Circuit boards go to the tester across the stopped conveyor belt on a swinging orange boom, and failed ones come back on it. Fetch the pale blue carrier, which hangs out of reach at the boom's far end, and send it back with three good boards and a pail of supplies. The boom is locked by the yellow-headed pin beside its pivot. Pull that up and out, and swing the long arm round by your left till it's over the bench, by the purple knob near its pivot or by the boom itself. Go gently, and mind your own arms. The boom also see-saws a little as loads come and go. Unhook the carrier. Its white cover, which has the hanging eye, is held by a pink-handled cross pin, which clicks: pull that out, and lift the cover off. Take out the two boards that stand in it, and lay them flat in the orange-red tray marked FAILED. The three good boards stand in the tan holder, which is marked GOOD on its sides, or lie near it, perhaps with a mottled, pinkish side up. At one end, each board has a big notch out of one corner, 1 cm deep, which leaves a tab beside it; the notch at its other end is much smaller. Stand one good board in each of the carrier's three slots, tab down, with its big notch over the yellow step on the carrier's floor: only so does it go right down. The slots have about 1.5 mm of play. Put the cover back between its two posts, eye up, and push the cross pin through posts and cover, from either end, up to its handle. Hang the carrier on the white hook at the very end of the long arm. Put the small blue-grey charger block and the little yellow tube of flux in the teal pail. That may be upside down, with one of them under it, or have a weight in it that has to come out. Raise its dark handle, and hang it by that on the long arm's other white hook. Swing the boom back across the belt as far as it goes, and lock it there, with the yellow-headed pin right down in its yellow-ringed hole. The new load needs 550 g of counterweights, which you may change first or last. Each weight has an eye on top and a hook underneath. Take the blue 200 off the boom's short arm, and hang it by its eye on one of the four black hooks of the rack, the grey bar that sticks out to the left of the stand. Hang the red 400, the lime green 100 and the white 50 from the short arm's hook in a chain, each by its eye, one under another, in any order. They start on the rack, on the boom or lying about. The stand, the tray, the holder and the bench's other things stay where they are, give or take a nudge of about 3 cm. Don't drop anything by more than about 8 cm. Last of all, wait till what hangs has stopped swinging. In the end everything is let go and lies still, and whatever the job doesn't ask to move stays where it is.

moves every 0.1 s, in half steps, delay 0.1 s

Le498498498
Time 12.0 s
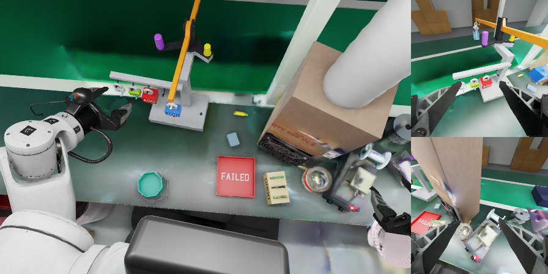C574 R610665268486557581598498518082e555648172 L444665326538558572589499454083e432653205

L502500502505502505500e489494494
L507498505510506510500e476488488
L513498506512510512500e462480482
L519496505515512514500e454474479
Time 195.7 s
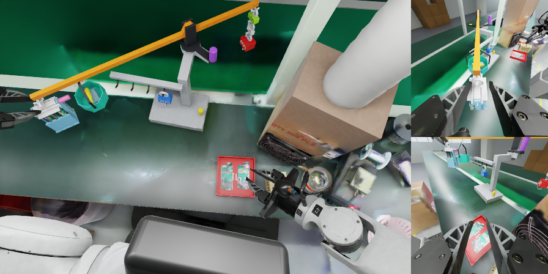C574 R531689277435553554564500577030e615601198 L393660317571562535545499411041e383565248

L511404502502494502500
L573414522504488501500
L616432527504488497500
L627450529504488497500
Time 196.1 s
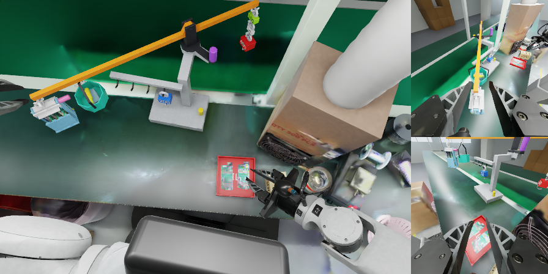C574 R531689277435553554564500577030e615601198 L399643318568561540550501414041e389551245

L637468529503490495500
L637476529503488495500
L639484529501488496500
L639490529502488498500
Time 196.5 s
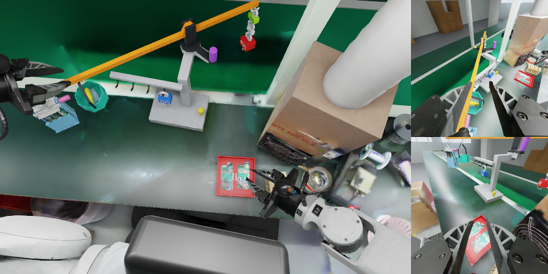C574 R531689277435553554564500577030e615601198 L426637326565558549559502419041e397540243

L639496531503488495500
L641502529503490495500e490516522
L639510529501490496500e478536538
L645512530503490491500
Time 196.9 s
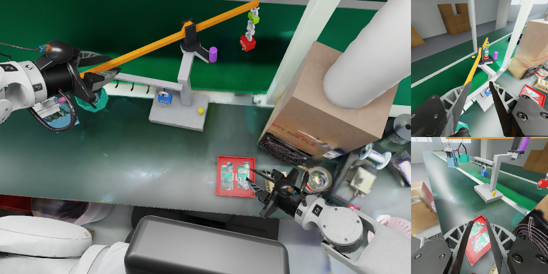C574 R531689277435553554564500577030e615601198 L450637332560557556566503425041e399539245

L641528531503490491500
L637542529501490492500
L628556525497492492500
L616570523495492495500
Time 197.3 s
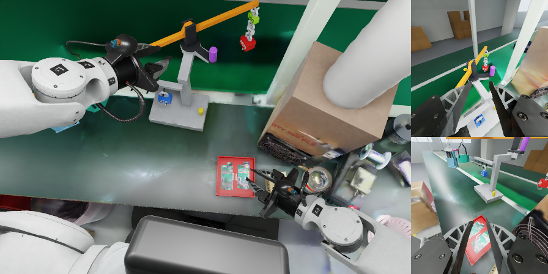C574 R531689277435553554564500577030e615601198 L477640341557551564573504432041e395552262

L596570518498494498500
L583566510496498499500e572544591
L556548505496498499500e548536557
L537532504
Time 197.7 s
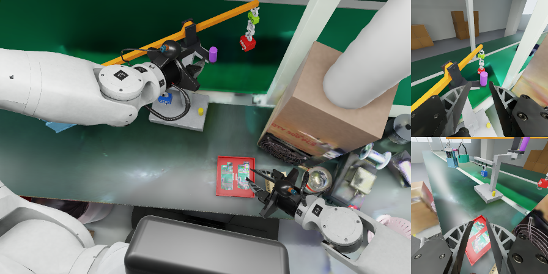C574 R531689277435553554564500577030e615601198 L498651347555550567577501436041e409562285

L518518501
L506506501
hold
hold
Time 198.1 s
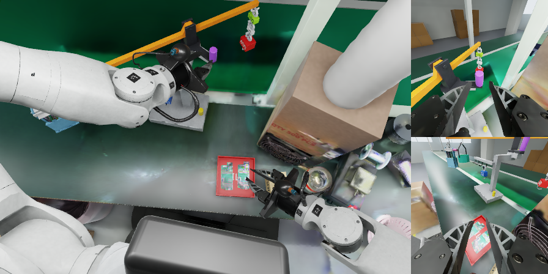C574 R531689277435553554564500577030e615601198 L502654348555550567577500437041e413565289

hold
L508508509
L515514516
L522520521
L524524524
L522520521
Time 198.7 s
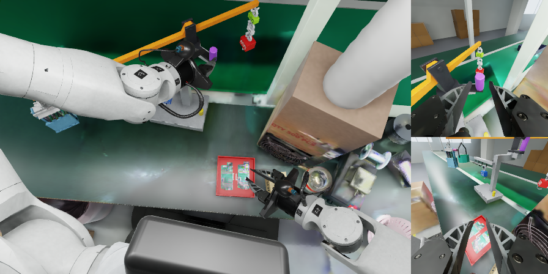C574 R531689277435553554564500577030e615601198 L505657352555550567578500437041e416566292

L517516515
L509508507500500500460
L502504502500500500460
L500502500500500500474
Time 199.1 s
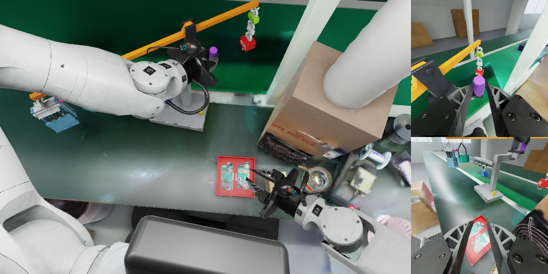C574 R531689277435553554564500577030e615601198 L507659354555550567578500437027e420568294

L500502500500500500480
L500500500500500500480
L500500500500500500480
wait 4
L498500498
hold
L495500495
L492502491
